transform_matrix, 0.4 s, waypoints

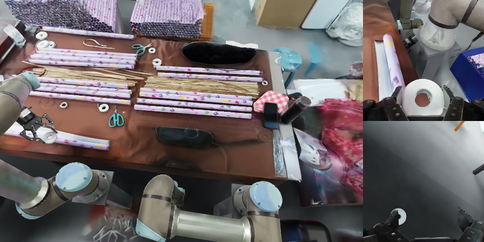R 74 31 372, 71 -13 -69, 33 -81 48, 88. L 192 621 884, -37 -60 -71, -91 38 15, 65. Camera -137 -43 1781, 48 2 -88, 9 -100 2
right matrix: 0.627 0.325 0.707 0.074 0.567 -0.813 -0.129 0.031 0.533 0.482 -0.695 0.372; gripper: 0.088
left matrix: -0.177 -0.911 -0.373 0.192 -0.700 0.383 -0.603 0.621 0.692 0.155 -0.705 0.884; gripper: 0.065

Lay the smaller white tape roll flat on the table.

right matrix: 0.632 0.228 0.741 0.099 0.416 -0.906 -0.077 0.028 0.654 0.357 -0.667 0.254
left matrix: -0.505 -0.645 -0.573 0.320 -0.477 0.762 -0.438 0.601 0.720 0.052 -0.692 0.877; gripper: 0.044
